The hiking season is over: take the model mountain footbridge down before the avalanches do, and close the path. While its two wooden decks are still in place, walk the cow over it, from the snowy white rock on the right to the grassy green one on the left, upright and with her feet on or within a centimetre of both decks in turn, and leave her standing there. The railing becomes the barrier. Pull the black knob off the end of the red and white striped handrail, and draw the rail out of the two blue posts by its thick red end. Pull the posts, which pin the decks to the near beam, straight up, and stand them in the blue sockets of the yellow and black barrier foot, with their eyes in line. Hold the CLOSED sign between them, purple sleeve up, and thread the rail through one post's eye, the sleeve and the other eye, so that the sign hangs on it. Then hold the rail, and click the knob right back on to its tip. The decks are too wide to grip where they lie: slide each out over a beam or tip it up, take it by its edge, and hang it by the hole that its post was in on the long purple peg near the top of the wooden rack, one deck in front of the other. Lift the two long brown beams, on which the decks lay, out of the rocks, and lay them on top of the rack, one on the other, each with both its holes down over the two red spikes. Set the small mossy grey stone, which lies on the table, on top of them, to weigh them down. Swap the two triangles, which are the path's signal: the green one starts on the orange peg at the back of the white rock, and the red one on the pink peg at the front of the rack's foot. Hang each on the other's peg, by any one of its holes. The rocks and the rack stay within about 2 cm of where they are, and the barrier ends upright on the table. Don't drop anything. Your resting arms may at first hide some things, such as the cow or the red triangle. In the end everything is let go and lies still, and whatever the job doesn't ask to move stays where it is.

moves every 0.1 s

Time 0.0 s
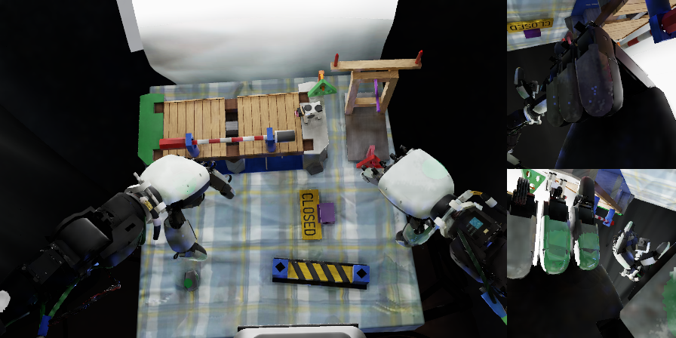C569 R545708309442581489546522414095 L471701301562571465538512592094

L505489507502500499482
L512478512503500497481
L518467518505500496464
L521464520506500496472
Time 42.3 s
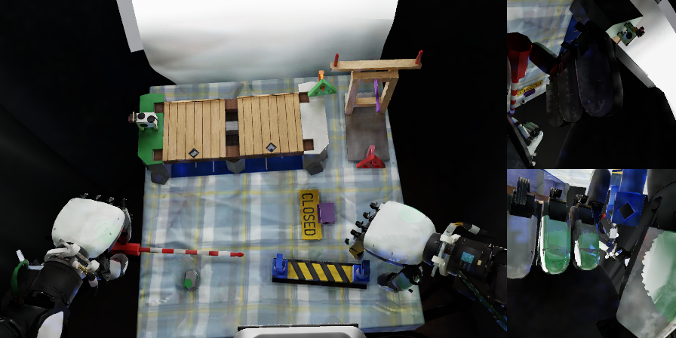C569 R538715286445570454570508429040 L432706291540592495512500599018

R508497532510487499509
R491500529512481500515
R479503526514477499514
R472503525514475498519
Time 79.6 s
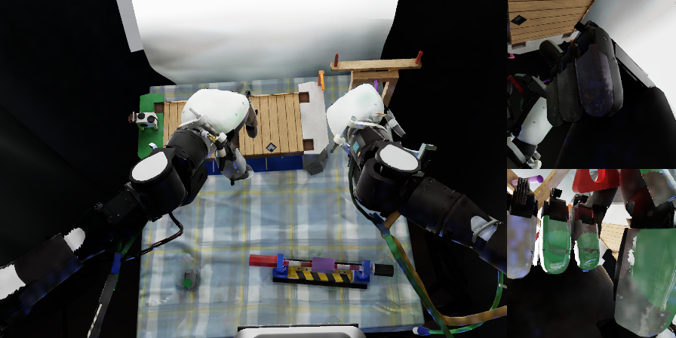C569 R535703335485599492519495402006 L483695329560579487516504599055

R443493545511501496497 L417492499500493489500
R447493549510505496497 L416492500501492489500
R459503540507505497497 L417492498502492491500
R468511530505504498497 L416492499504492493500
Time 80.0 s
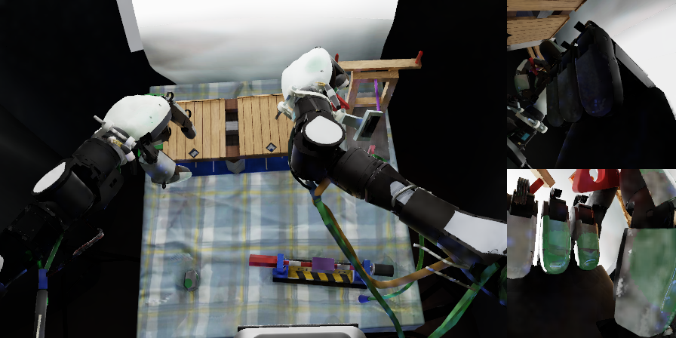C569 R519701352490599506514507401006 L457692328572569491511502599055

R480515519 L417492498505492495500
R491516513 L419492497505493498500
R497508511 L432493497506494501500
R498502510 L444494497505495502500
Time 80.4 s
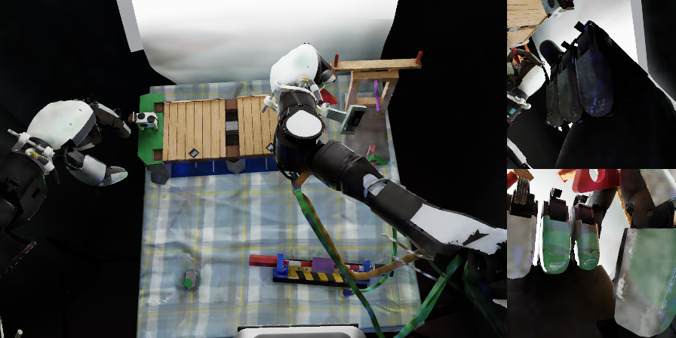C569 R516706358492599506512507401006 L431689328575566501503495600055

R498500505 L461496497503497502500
R498499502 L472497498502498502500
R496499500 L481498499
R497499500 L486499499501499501500
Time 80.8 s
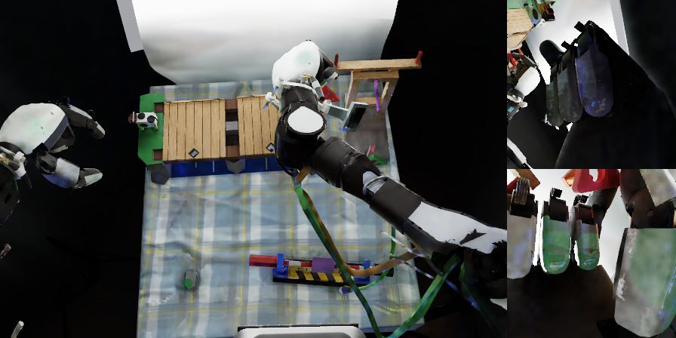C569 R517706359492599506511507401006 L422689328575567504502493600055

R498500500 L491499499
L495499499
L497499499
L498499500
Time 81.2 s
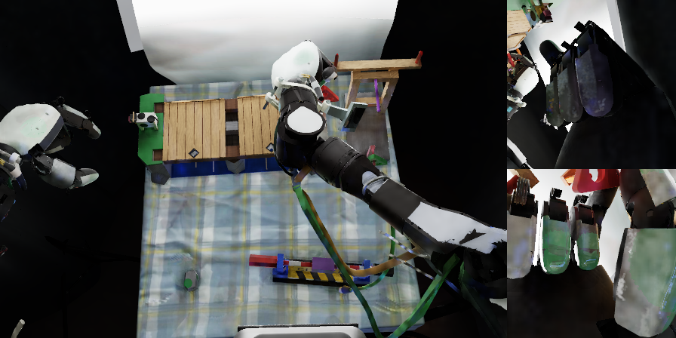C569 R516706359492599506511507401006 L421688328574567504501493600055

L498499500
L497499500
L498499500
hold
hold
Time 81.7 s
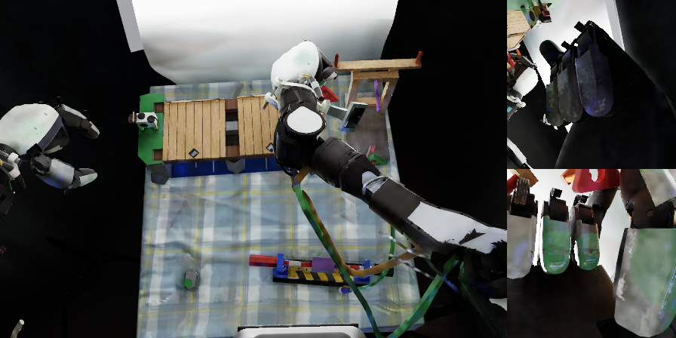C569 R516706359492599506512507401006 L420688328574567504501492600055

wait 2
R499500501501499500497
R499501502
R499500504
R498499506501499501497
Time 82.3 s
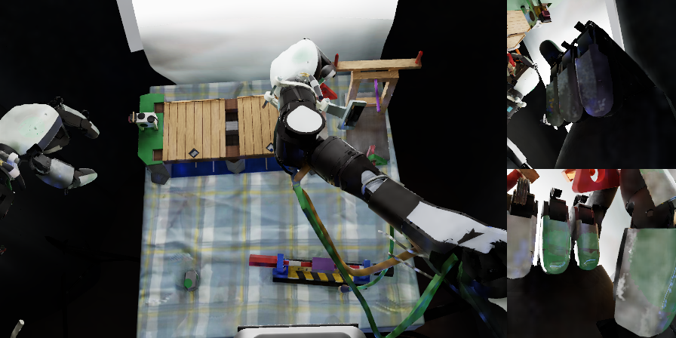C569 R516705360491599507513509401006 L420688328574567504501492600055

R499499507
R500500507
R500501507
R499502507
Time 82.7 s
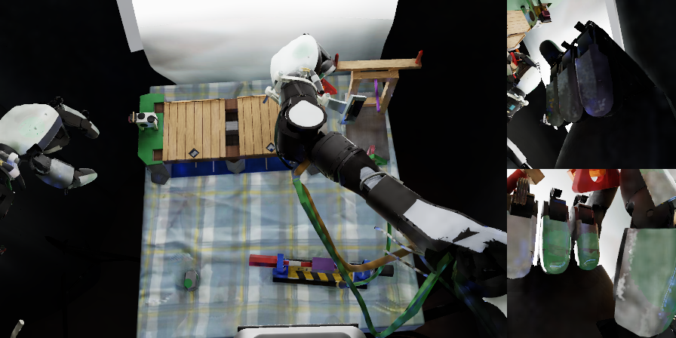C569 R516706362491599508513509401006 L420688328574567504501492600055

R499503507
R500503506
R501501503
hold
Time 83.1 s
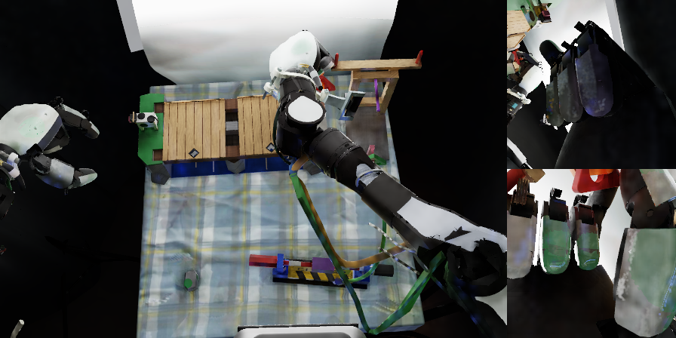C569 R515706364490599508513510401006 L420688328574567504501492600055

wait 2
R501502500
R501503500
R500502500499500499514
R500502500499501500514
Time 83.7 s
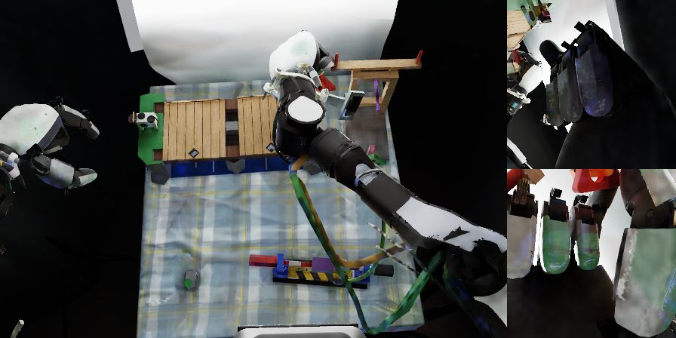C569 R515706364491599508513509401007 L420688328574567504501492600055

R500501500500501500510
R500500500500500500507
R499501499500500500505
R500501500500500500505
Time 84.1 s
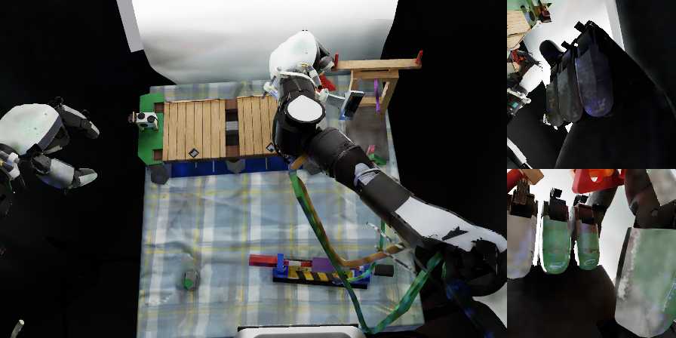C569 R515706364491599508513509401011 L420688328574567504501492600055

R500501500500500500505
R502488499
R504477498
R499470495501500501506
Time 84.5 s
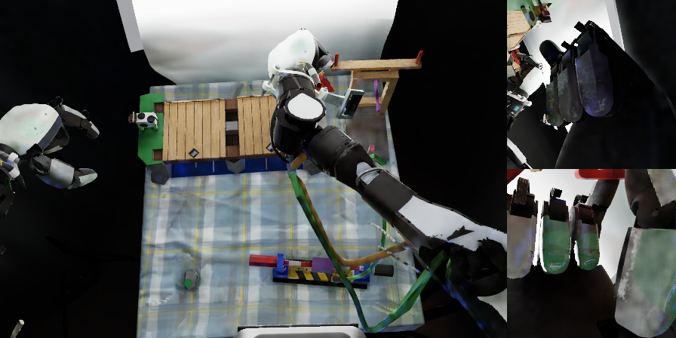C569 R515704363491599507514508401011 L420688328574567504501492600055

R497470493502500501506
R480484477505498501515
R464496463507496502514
R450504451509493504522
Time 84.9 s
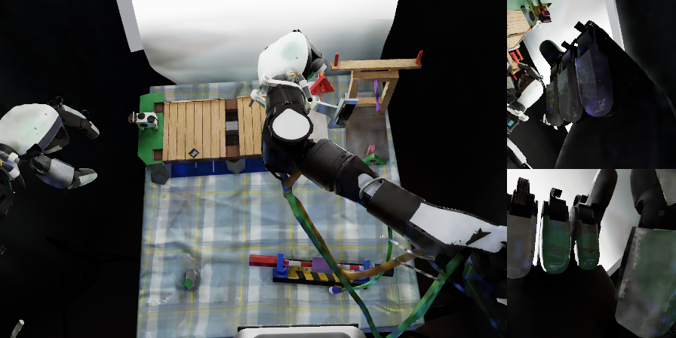C569 R508695355489598517513518402021 L420688328574567504501492600055

R441505446510491507519
R441507450512493510521
R442510455513495513517
R440517462515498515512
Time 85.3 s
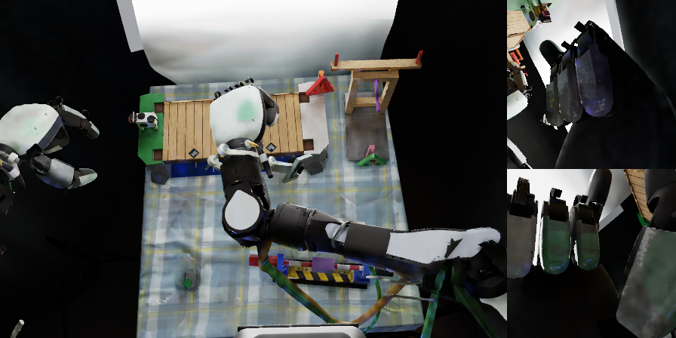C569 R486698340471589534514539409037 L420688328574567504501492600055

R437523469516501517509
R444524475514501515507
R453521480512501513505
R467514486509501510505
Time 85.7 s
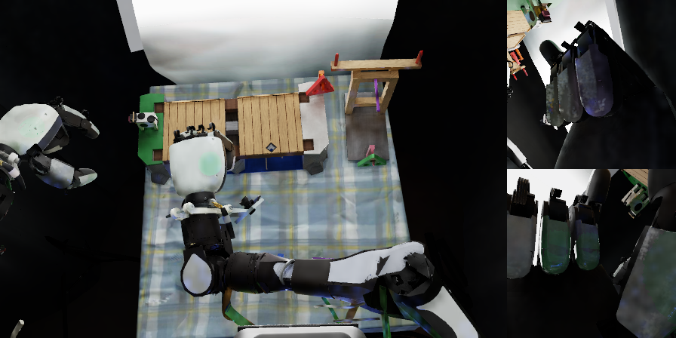C569 R466705332455575549504557418040 L420688328574567504501492600055

R478510491507502507505
R486506495505501504500
R490504497504501503500
R494502498
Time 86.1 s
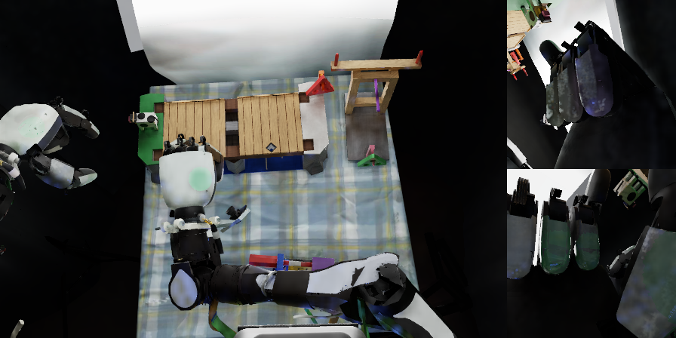C569 R460708330451567556498564423040 L420688328574567504501492600055

R498502500
R499501500
hold
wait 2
R500507500
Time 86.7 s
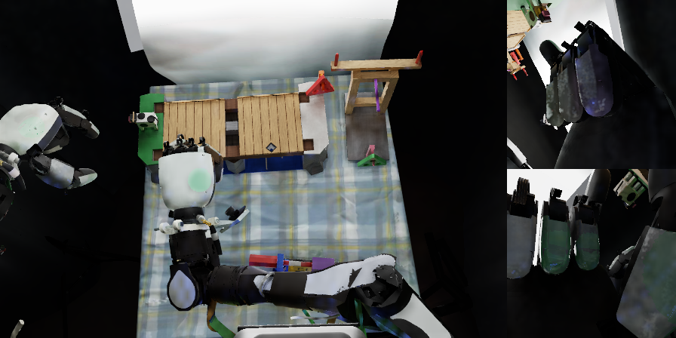C569 R460708330451566557498564423040 L420688328574567504501492600055

R499513500
R500518499
R500518499
R501510494
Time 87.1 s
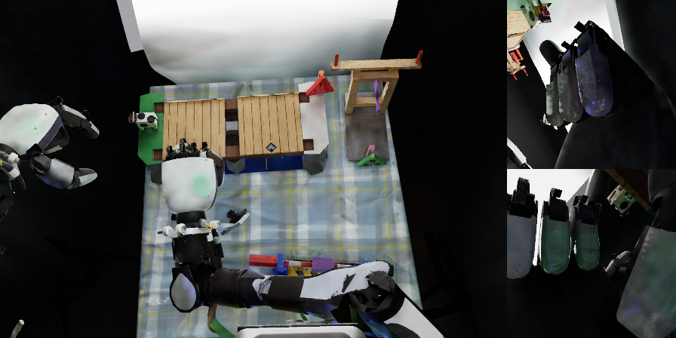C569 R460712330451565558497565424040 L420688328574567504501492600055

R503506489
R504506485
R502506483
R501506487
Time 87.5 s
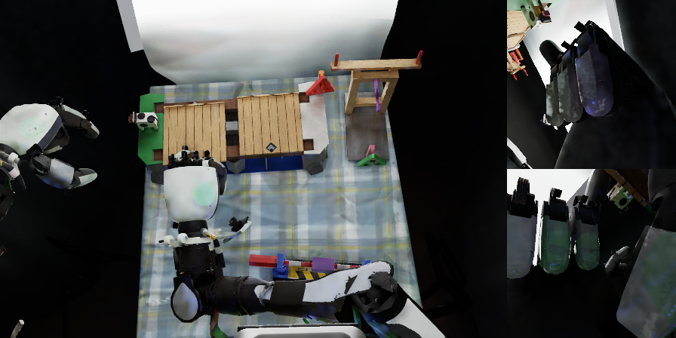C569 R461712327451564559496566425041 L420688328574567504501492600055

R499497495
R498489501
R498490502
R498494501
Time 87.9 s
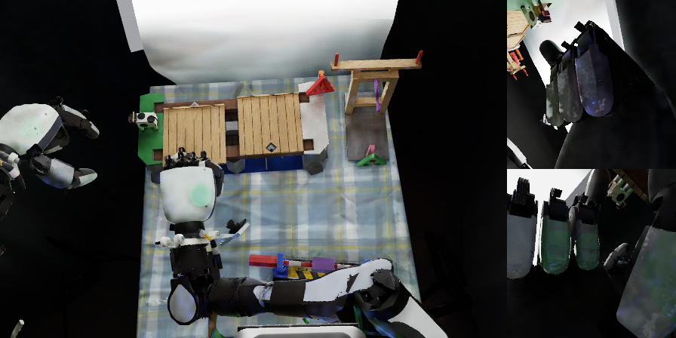C569 R460711325451566557497564423041 L420688328574567504501492600055

R500497500
hold
hold
hold
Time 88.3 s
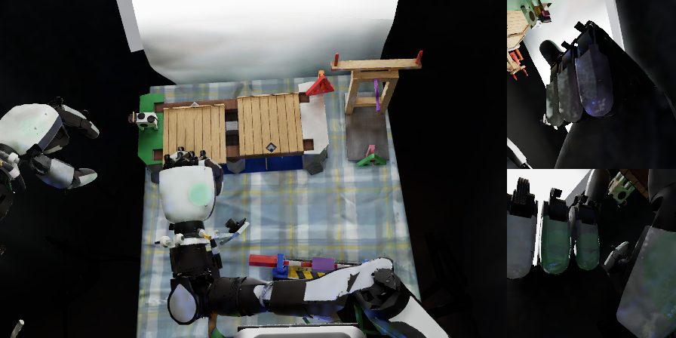C569 R460710325451566557497564423041 L420688328574567504501492600055

hold
R506501506499497500500
R513503511499495501500
R520502517500496501500
R524501520500496500500
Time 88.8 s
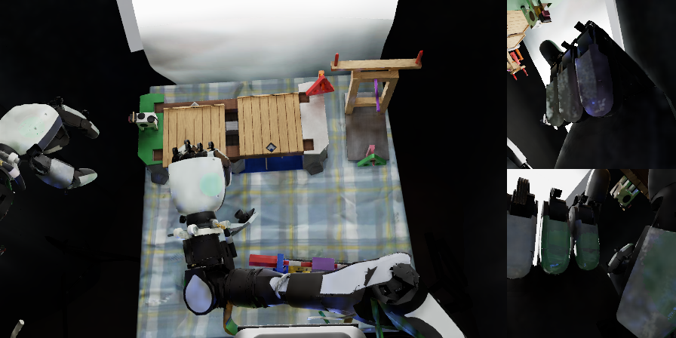C569 R462710328447565554500564423041 L420688328574567504501492600055

R519502516499496500500
R516501513
R511501509500498500500
R508500506
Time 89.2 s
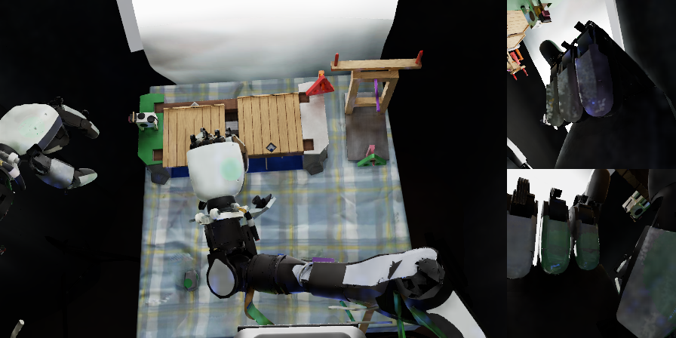C569 R470711334445566551503563422041 L420688328574567504501492600055

R504501503500499500460
R501501501500499500460
R499501500500499500473
R500503499498500500485
